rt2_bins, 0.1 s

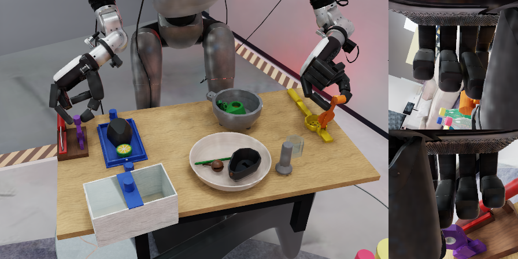R 84 -322 262, 78 6 -63, 8 -100 1, 16, tips 5 102 211, -9 160 199, -14 78 131, -32 79 122, -51 87 115. L 237 283 300, 66 17 -74, -17 98 8, 33, tips -56 -94 195, -71 -174 185, -50 -79 119, -66 -78 108, -83 -83 96. Camera 949 -281 874, -76 22 -62, 28 96 0

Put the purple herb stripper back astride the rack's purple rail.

0 128 128 127 128 128 128 255 128 128 128 128 128 128 128 128 128 128 128 128 128 128 128 128 128 128 128 128 128 152 128 128 128 128 128 128 128 128 128 128 128 128 128 128 128
